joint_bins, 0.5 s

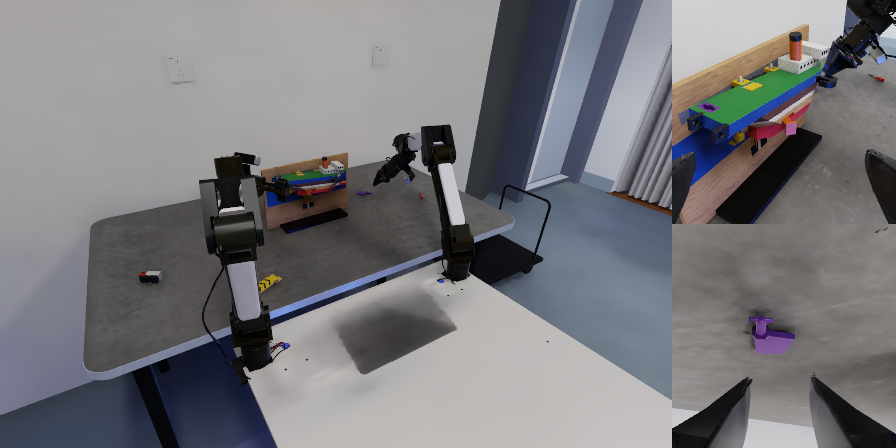R joints -20 133 113 -41 -35 134, 551 -403 68, 53 38 -76, -57 82 1, 29. L joints -15 70 47 8 39 12, 342 102 251, 56 -80 -23, -82 -57 0, 88. Camera -577 430 666, 75 -43 -49, -50 -87 0

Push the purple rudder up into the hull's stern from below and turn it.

126 134 131 130 130 128 85 128 128 128 128 128 128 255
